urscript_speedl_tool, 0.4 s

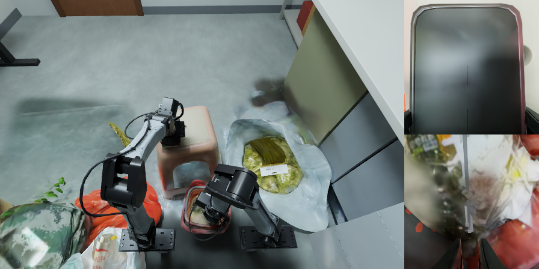R 54 1044 229, -6 99 11, 79 -2 62, 17. L -142 768 518, -4 89 45, 100 0 10, 82. Camera 1297, 0 84 55, 100 0 0

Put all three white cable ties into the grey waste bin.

speedl(in_tool([0.018, 0.001, -0.107, 0.01, -0.01, 0.02]), a=5) # right
rq_move(210) # right
speedl(in_tool([0.033, 0.063, 0.044, -0.04, -0.01, 0.09]), a=5) # left
rq_move(72) # left
